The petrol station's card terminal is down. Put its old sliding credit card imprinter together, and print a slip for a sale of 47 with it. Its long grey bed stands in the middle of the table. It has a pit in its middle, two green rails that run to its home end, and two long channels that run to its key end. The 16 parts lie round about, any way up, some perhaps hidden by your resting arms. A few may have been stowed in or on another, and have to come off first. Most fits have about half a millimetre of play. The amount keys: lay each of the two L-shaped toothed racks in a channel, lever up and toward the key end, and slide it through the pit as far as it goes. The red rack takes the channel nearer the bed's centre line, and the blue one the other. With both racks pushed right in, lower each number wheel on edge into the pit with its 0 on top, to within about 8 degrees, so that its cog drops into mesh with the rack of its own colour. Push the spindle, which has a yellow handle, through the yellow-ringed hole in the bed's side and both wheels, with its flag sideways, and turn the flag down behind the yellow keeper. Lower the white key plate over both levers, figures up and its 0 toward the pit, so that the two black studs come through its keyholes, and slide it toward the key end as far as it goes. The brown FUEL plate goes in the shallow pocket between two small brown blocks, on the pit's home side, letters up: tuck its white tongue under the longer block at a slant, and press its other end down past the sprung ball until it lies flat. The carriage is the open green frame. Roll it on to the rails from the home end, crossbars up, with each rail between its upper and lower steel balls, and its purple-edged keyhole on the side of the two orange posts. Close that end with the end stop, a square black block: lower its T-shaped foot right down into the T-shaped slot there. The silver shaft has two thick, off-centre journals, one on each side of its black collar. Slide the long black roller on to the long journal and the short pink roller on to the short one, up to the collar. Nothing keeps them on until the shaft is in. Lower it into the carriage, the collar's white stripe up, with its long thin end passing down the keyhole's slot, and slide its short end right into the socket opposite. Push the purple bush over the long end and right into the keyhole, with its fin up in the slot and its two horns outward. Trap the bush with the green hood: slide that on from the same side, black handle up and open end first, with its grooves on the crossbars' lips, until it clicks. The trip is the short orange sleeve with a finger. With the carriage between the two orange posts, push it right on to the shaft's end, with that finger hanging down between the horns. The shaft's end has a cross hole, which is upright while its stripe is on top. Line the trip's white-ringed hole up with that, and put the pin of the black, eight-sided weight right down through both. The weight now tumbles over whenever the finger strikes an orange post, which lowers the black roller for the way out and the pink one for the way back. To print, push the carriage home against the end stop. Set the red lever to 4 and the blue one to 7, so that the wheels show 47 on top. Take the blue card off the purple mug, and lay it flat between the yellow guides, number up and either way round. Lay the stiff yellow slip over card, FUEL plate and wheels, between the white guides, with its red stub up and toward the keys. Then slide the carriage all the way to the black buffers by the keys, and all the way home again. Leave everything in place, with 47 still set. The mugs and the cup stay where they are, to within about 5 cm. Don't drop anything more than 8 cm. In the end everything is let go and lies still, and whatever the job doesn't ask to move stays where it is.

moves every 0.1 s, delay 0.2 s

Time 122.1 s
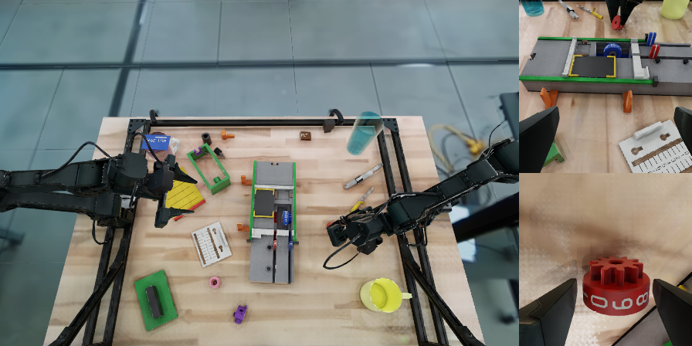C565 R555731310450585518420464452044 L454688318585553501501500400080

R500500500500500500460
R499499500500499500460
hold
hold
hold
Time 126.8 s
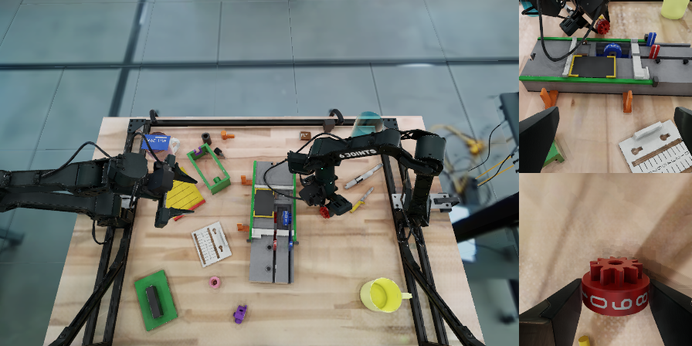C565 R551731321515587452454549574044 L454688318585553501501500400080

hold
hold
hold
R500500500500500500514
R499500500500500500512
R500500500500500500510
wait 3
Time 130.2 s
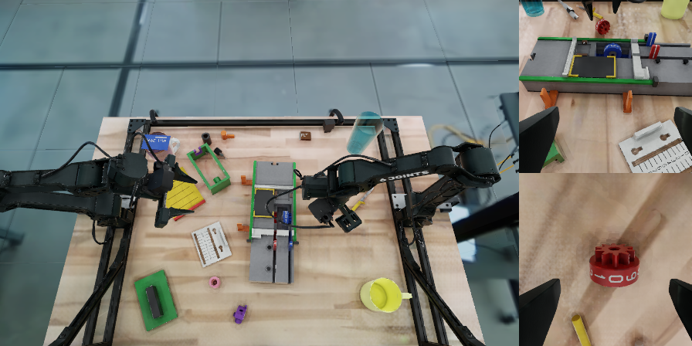C565 R551723321500600502447499585067 L454688318585553501501500400080

R500508501
R500505500
R500504500
R500505500
R500506501
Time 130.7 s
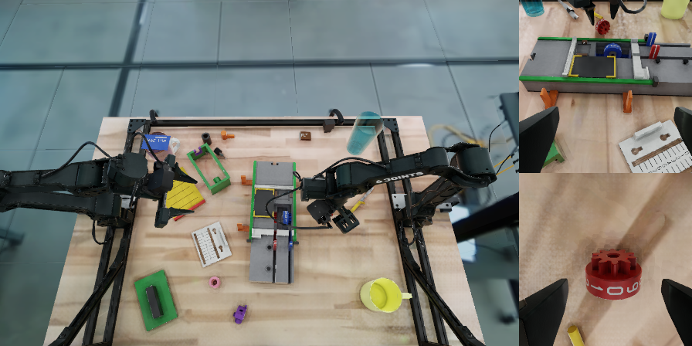C565 R551727321500600502448498585065 L454688318585553501501500400080

R500505500
R499504500
R500504500
R500504500
R500505500
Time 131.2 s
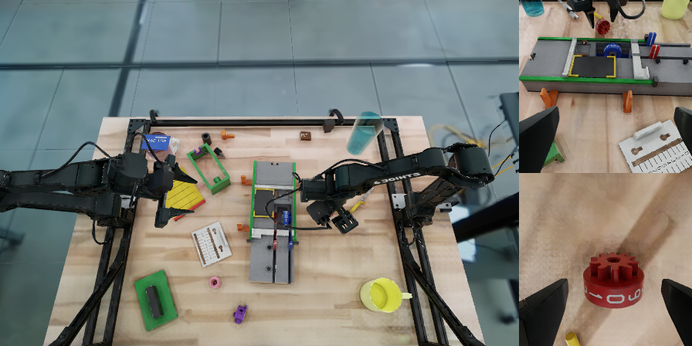C565 R551729321500600502448498585065 L454688318585553501501500400080

R500505500
R500504500
R500504500
R500504500
R500505500
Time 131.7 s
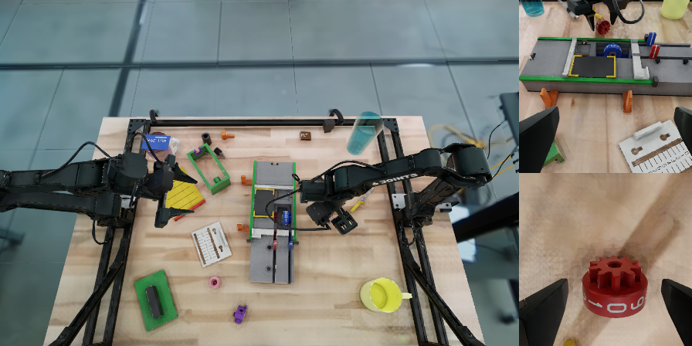C565 R551731321500600502448498585065 L454688318585553501501500400080

R500503500
R500502500500500499460
R500501500500500499460
R500500500500500500460
R500500500500500500460
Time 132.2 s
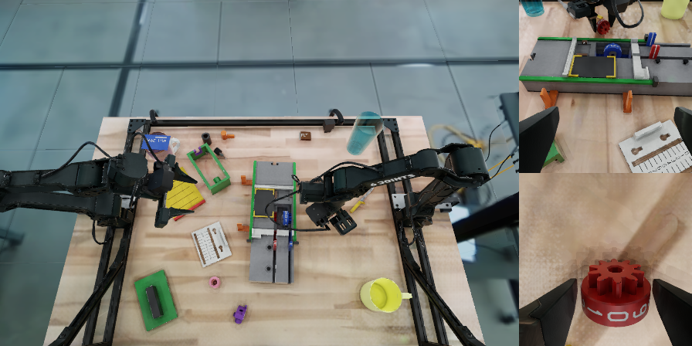C565 R551732321501600502448499585044 L454688318585553501501500400080

R500500500500500500460
R500500500500500500460
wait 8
R500491500
R500483500500502500490
R498471500500507501490
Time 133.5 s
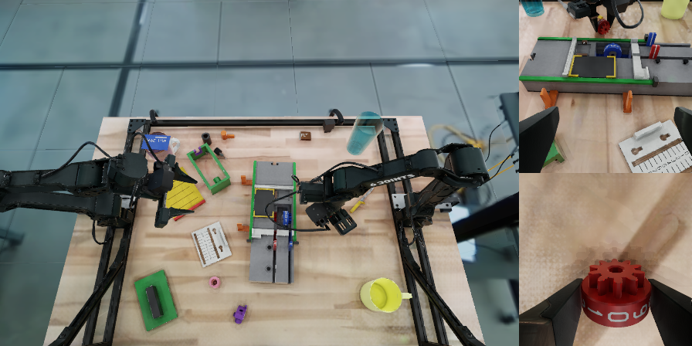C565 R550732321500600502448498585044 L454688318585553501501500400080

R497463500499512500490
R492469499499512500490
R487480498500509501490
R486490497500506500490
R486493498500505500490
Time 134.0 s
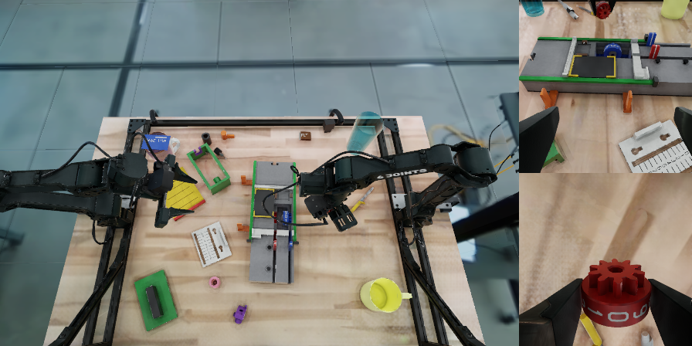C565 R548718321500600501461499592044 L454688318585553501501500400080

R486496498499505500490
R485496498499505501490
R486496498500505500490
R489497498500504500490
R488498498500504500490
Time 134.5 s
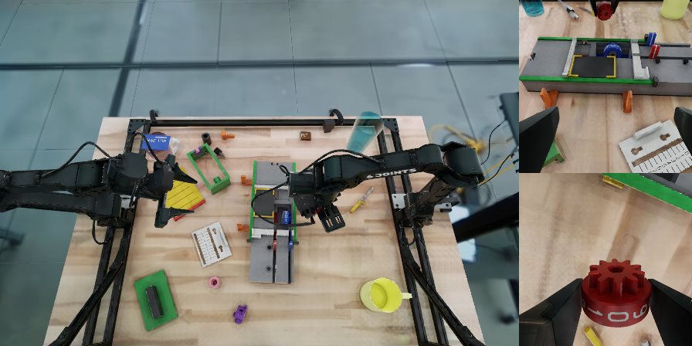C565 R540715320500600501469499595044 L454688318585553501501500400080

R487499498500505500490
R486499498500505500490
R486498498500505500490
R485498497499505500490
R485499497499505500490
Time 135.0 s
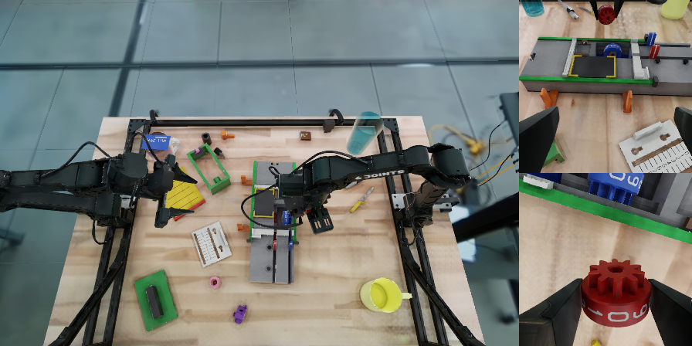C565 R534715319500600501477499597044 L454688318585553501501500400080

R486499498500505500490
R486499498500505501490
R486500498500505500490
R485500498500505500490
R486500498500505500490
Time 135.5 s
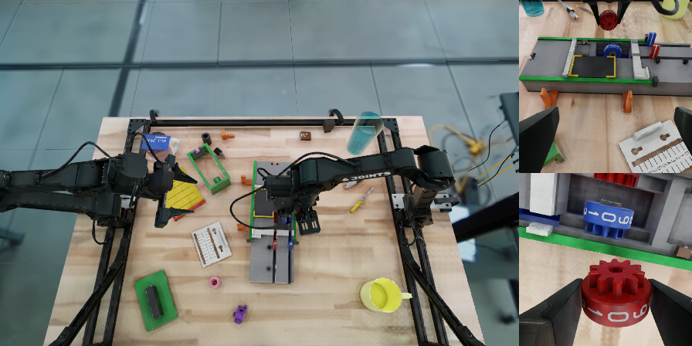C565 R526715318500600501486499599044 L454688318585553501501500400080

R487500498499505500490
R488500498499504500490
R489500499500504500490
R490500499500504500490
R494500499
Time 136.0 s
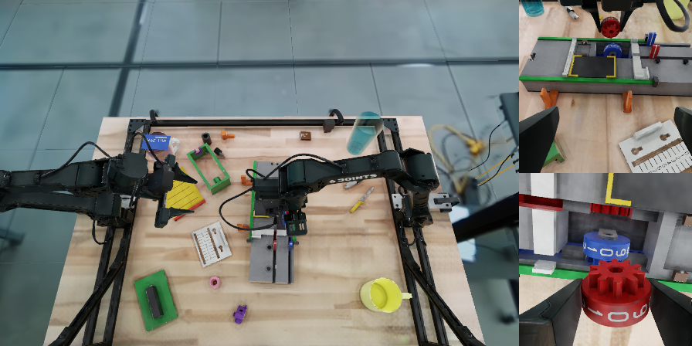C565 R520715317500600500493500600044 L454688318585553501501500400080

R494500499
R493501499500502500490
R493501499
R494501499500503501490
R494501499
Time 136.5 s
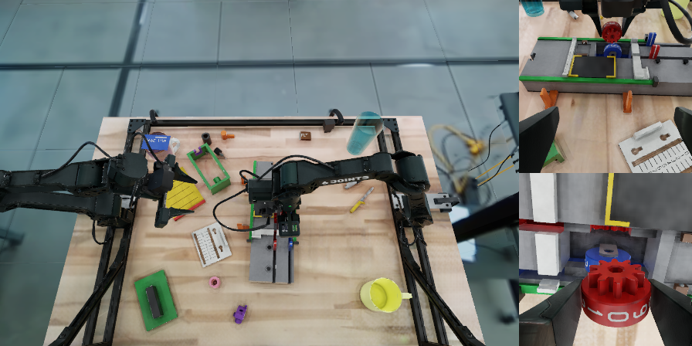C565 R517715316500600500498500600044 L454688318585553501501500400080

R495501499500502500490
R496500499
R496501500
R497503500500501500490
R497503500
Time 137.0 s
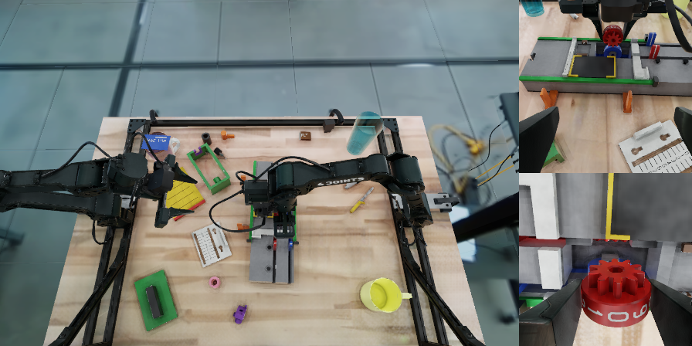C565 R514716316500600500500500600044 L454688318585553501501500400080

R497503499500502500490
R497502500
R498503500500502500490
R499503500
R499504500500502500490
